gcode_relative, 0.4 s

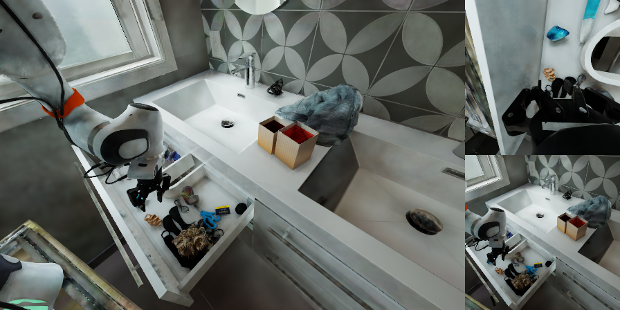R 312 -37 -162, -37 9 -93, 92 -14 -38, 56. Camera 183 -460 365, 61 36 -70, 45 -89 -7

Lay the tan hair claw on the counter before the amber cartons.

G91 G1 X-10.3 Y3.3 Z-28.5 A0.3 B0.5 C0.3 S56.1
